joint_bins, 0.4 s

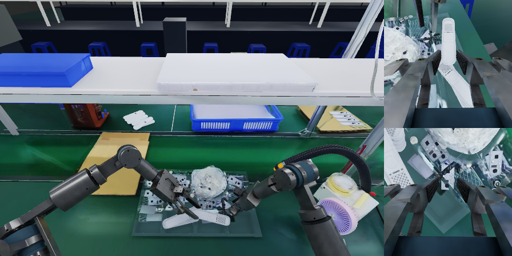R joints 121 -83 -107 -93 23 100 -28, 438 -167 58, 28 21 -94, 75 -66 8, 42. L joints -120 -87 141 -83 -59 75 56, 401 -16 92, -17 -65 -75, -97 25 0, 35. Torso joints 28. Base. Camera 49 2 797, 78 0 -63, 0 -100 0

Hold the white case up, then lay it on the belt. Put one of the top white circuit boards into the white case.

125 128 126 134 126 120 128 114 128 128 128 128 128 128 128 40 128 128 128 128
